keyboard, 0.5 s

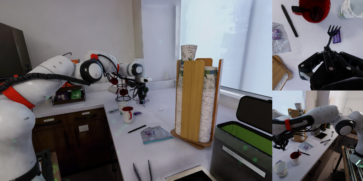R 24 383 1020, -1 100 -6, -28 5 96, 8. Camera 511, -1 27 96, 100 5 0

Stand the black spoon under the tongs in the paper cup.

> a107 r43 w37 i4 e26 j22 x8
